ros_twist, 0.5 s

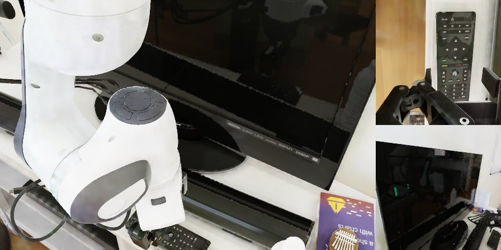R 352 -132 59, 10 2 -99, 97 23 10, 68. Camera 91 -446 766, 49 47 -73, 70 -72 0

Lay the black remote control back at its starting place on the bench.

twist: {linear: {x: -0.012, y: 0.002, z: 0.048}, angular: {x: 0.00, y: 0.00, z: 0.00}}
gripper: {position: 0.068}
